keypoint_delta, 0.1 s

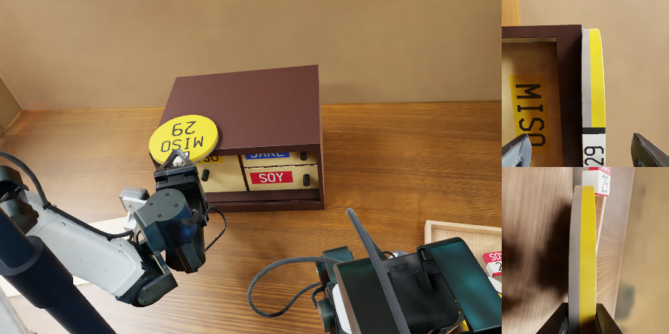R 198 639 284, 90 38 20, 38 -92 6, 12. L -208 514 527, -15 1 99, 2 -100 1, 58. Camera 700, -12 71 70, 99 16 0

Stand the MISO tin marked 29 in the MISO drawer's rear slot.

R500500500504489501495511499 L505494510500504500504495502
